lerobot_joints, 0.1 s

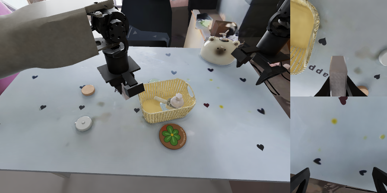R joints -88 -66 80 109 2 -26 99, 527 -294 162, 0 0 -100, 96 28 0, 89. L joints 99 53 -93 -119 6 7 91, 468 134 145, 0 0 -100, -53 85 0, 18. Torso joints -555. Base. Head 0 51. Camera 159 62 492, 63 0 -78, 0 -100 0
{"right_j1.pos": -88.4, "right_j2.pos": -66.1, "right_j3.pos": 79.8, "right_j4.pos": 108.9, "right_j5.pos": 2.4, "right_j6.pos": -26.2, "right_j7.pos": 99.3, "right_grip.pos": 99, "left_j1.pos": 98.6, "left_j2.pos": 53.2, "left_j3.pos": -93.0, "left_j4.pos": -118.7, "left_j5.pos": 5.7, "left_j6.pos": 7.1, "left_j7.pos": 90.8, "left_grip.pos": 20, "t1.pos": -555.0, "forward.pos": 0.0, "left.pos": 0.0, "turn_left.pos": 0.0, "pan.pos": 0.0, "tilt.pos": 51.2}

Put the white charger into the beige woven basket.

{"right_j1.pos": -88.4, "right_j2.pos": -66.1, "right_j3.pos": 79.8, "right_j4.pos": 108.9, "right_j5.pos": 2.4, "right_j6.pos": -26.2, "right_j7.pos": 99.3, "right_grip.pos": 99, "left_j1.pos": 98.6, "left_j2.pos": 50.9, "left_j3.pos": -92.9, "left_j4.pos": -118.0, "left_j5.pos": 6.0, "left_j6.pos": 6.4, "left_j7.pos": 90.8, "left_grip.pos": 0, "t1.pos": -555.0, "forward.pos": 0.0, "left.pos": 0.0, "turn_left.pos": 0.0, "pan.pos": 0.0, "tilt.pos": 51.2}
